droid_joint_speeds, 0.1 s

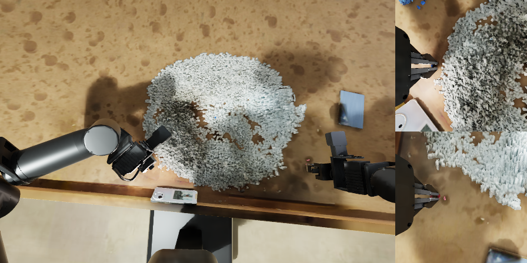R joints -49 -92 82 -108 -101 49 -18, 269 -465 20, 10 1 -99, 10 -100 0, 8. L joints -53 47 -82 -110 120 69 61, 283 155 15, 2 -1 -100, -70 -71 -1, 9. Camera 252 -27 762, 19 0 -98, 3 -100 1

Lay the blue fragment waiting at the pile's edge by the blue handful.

[-0.07, -0.06, -0.12, -0.15, -0.09, 0.19, -0.10, 0.83, -0.04, 0.47, 0.22, -0.08, 0.00, -0.07, -0.25, 1.00]
